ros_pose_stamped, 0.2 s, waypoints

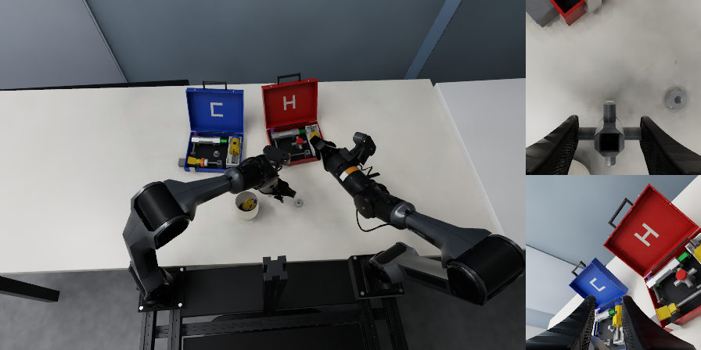R 305 -147 221, 88 40 -26, -1 -54 -84, 23. L 254 -29 55, 18 -22 -96, -52 -85 10, 52. Camera -153 26 922, 47 -3 -88, -5 -100 0
right_pose: {position: {x: 0.3055, y: -0.1465, z: 0.2209}, orientation: {x: -0.755, y: 0.248, z: -0.444, w: 0.414}}
right_gripper: {position: 0.0234}
left_pose: {position: {x: 0.2542, y: -0.0291, z: 0.0545}, orientation: {x: 0.954, y: -0.264, z: 0.118, w: 0.085}}
left_gripper: {position: 0.0517}

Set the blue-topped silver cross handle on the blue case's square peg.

right_pose: {position: {x: 0.3013, y: -0.0488, z: 0.1943}, orientation: {x: -0.793, y: 0.449, z: -0.078, w: 0.406}}
right_gripper: {position: 0.0330}
left_pose: {position: {x: 0.2768, y: 0.0353, z: 0.1473}, orientation: {x: 0.895, y: 0.147, z: 0.003, w: 0.422}}
left_gripper: {position: 0.0357}
